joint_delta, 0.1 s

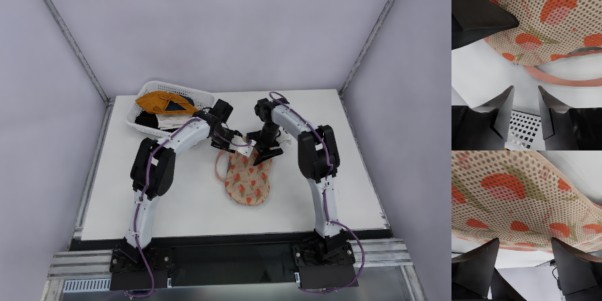R joints 19 131 108 -72 -13 90, 374 -97 51, -15 18 -97, -94 -34 9, 75. L joints -34 126 103 -44 17 85, 423 5 73, 15 -45 -88, -81 45 -37, 32. Camera -163 19 953, 53 -1 -85, -3 -100 -1

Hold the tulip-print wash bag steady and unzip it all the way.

R499525484513531510501 L525538553452559675501
